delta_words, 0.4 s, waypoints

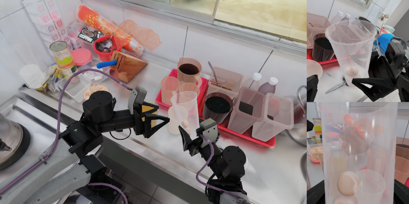R 127 547 321, -46 1 89, 89 -3 46, 68. L 19 476 319, 95 14 27, 30 -48 -82, 89. Camera 767, 0 79 61, 100 0 0

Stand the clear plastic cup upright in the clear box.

R left 1 up 1 near 3 tipnear 1 cw 1 tipleft 2 close 2 L right 7 down 5 away 10 ccw 2 tipright 1 open 1
